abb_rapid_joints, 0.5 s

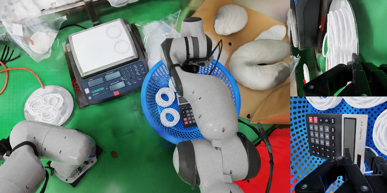R joints 37 56 0 -59 -7 86 80, 529 56 93, -30 -38 -87, 60 63 -49, 31. L joints 23 -46 128 -148 -3 122 50, -60 558 43, 91 5 -41, -41 -4 -91, 4. Camera 124 23 1033, 25 19 -95, 60 -80 0
T_ROB_R: MoveAbsJ [37.5,55.9,-0.3,-59.1,-6.8,86.5,80.4], vmax, fine, tool0;
T_ROB_R: g_MoveTo 31.4;
T_ROB_L: MoveAbsJ [23.0,-45.7,128.1,-148.3,-3.4,122.4,50.0], vmax, fine, tool0;
T_ROB_L: g_MoveTo 3.5;

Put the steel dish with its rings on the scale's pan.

T_ROB_R: MoveAbsJ [37.8,57.2,-0.5,-38.6,-7.1,66.8,78.0], vmax, fine, tool0;
T_ROB_R: g_MoveTo 30.8;
T_ROB_L: MoveAbsJ [32.5,-43.2,120.4,-144.8,-6.4,107.4,49.8], vmax, fine, tool0;
T_ROB_L: g_MoveTo 0.3;
